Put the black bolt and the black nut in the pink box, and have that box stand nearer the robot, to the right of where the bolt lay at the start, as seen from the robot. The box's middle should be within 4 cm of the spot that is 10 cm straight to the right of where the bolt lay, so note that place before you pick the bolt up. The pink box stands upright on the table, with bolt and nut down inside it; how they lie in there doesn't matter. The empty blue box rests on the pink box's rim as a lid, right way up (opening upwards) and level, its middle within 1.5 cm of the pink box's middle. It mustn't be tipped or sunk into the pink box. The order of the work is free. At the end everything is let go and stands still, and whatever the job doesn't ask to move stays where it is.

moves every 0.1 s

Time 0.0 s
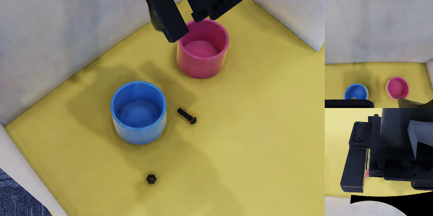C563 R503590325455571555576498565075

R503523505496499497472
R507545510492499494472
R511572516486497489487
R515597515480494484508
R514593513480492485500
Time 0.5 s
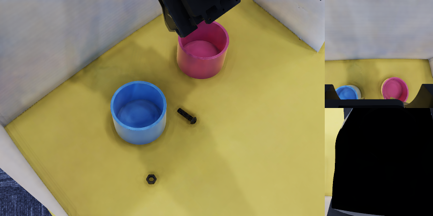C563 R505606333461579548576498565045

R512578509484491488500
R507553505490492493500
R505538500493493496500
R505527495494495497500
R506522493495496497500
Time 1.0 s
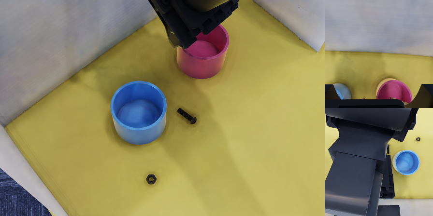C563 R506618338462584540572499570045

R506522492494497497500
R507522492494498497500
R507522492494499497500
R507521492494499497500
R506518492495499497500
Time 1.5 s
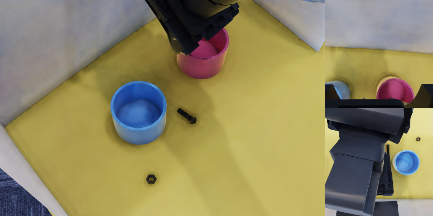C563 R507622336463585537570500571045

R503510495497499498500
R501503498
hold
hold
R501512499
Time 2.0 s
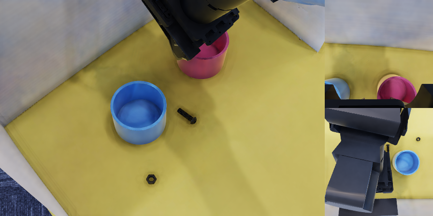C563 R507624336463586535570500572045

R502523499498501499500
R503528499
R502525500
R500514503501500500500
R498506504
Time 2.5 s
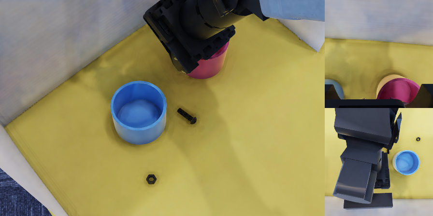C563 R508633336464587534570501572045

R499502502
hold
hold
hold
hold
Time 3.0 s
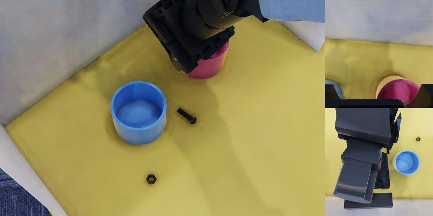C563 R508633336464587534570501572045

hold
R500500501501500501460
R500500501501500501460
R500499500500500500470
R500498500500501500492
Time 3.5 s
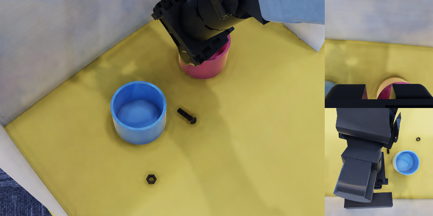C563 R507633336464586535570500572006

R505481495501503501495
R510463490502505501495
R527469476501513501495
R538479470504521502495
R534502477502519501495
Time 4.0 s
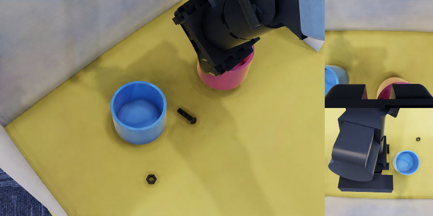C563 R516628327467587537576501565006

R522520488500513499495
R507517502501508500495
R502509505502505500495
R501503505502504500495
R501501504502504500495
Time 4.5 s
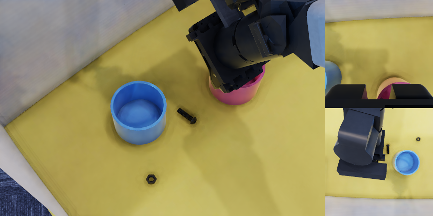C563 R519633325469587539580501560006

R502500503501503500495
R502500503501503500495
R501499502501503500495
R501499502501503500495
R501499502
hold
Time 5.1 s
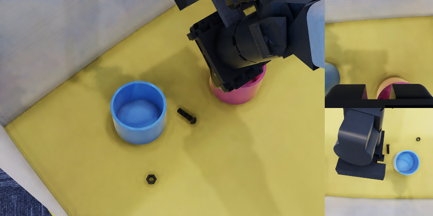C563 R519633326470586541581501558006

hold
hold
hold
hold
R500499500500500500532
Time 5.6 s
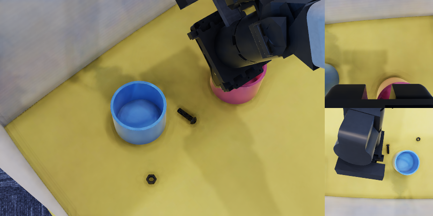C563 R519633326471586541582500557009

R500499500500500500532
R498478502502499501526
R497456504504498503500
R491441495508493506500
R483431491513488511500
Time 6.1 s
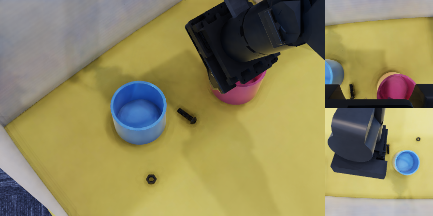C563 R520624324470586542582500558038

R475477474512483511500
R467525461510479511500
R472559461504481506500
R482568467499486502500
R487546487500492502500
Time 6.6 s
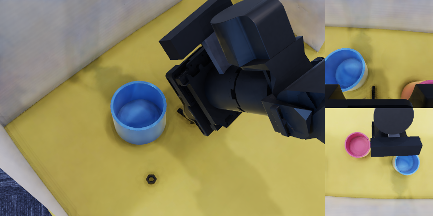C563 R510634315451573547569500572038

R490532495499495501500
R493520499500496501500
R493512500500497501500
R496508497499497500500
R497505496499497500500
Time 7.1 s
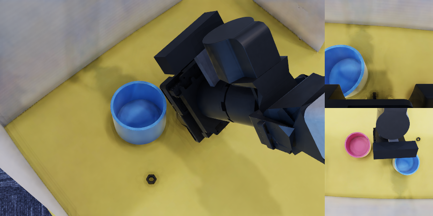C563 R508640317449571549569499573038

R498504495499497500500
R498504495499497500500
R498504495498497500500
R498504494498497499500
R498504495498497499500
R498504495498497500500
R498504495498497500500
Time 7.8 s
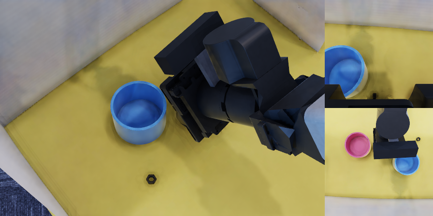C563 R508640317449570549568499573037

R498501495498497500463
R497499496498498500463
R499499498499499499478
R499499499499499499495
R495476503501500501495
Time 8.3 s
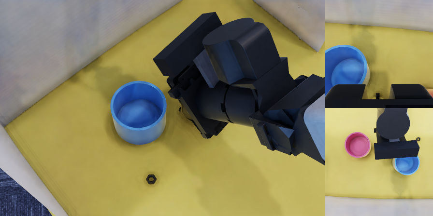C563 R507640316448571547567500574006

R491452508502500502495
R492428514499504499495
R489407525498508498495
R503411537496513495495
R521427544492516491495
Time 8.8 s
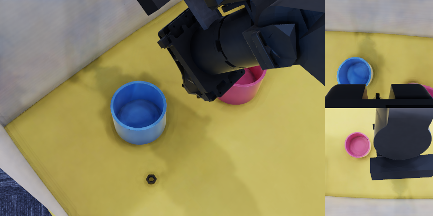C563 R509617317459584536570504571006

R543463547487518485495
R555487548485516483495
R547521533488511486495
R536545519492507488495
R521549507497503492495
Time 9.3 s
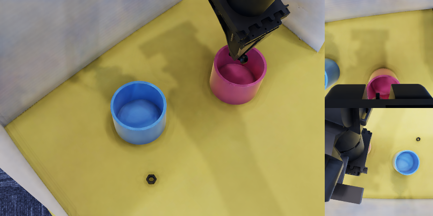C563 R525623329481596521583504555006

R514547500499501494495
R509531505503501497495
R507520509505501498495
R507509509504501498495
R508503506502501498495
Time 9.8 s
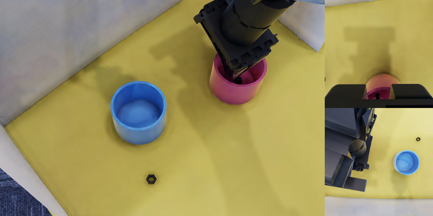C563 R525635329482596521583503556006

R508500506502502498495
R507499506502502498495
R507499505502501498495
R507499505502501498495
R506499505502501498495
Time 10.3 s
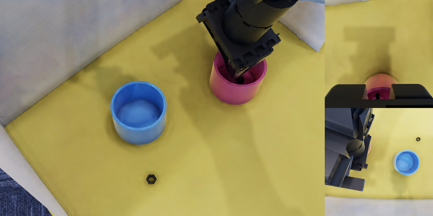C563 R526635330483596522583503555006

R504499503
R502499502
R501499501
hold
hold
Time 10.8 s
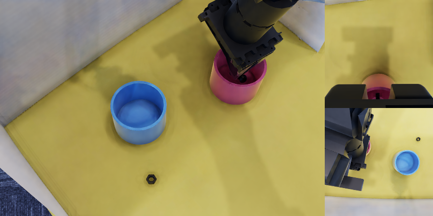C563 R527635330484596523584501555006

hold
hold
R499493503501500500532
R498488505502500501532
R497470508503500501526
R496452510504500501505
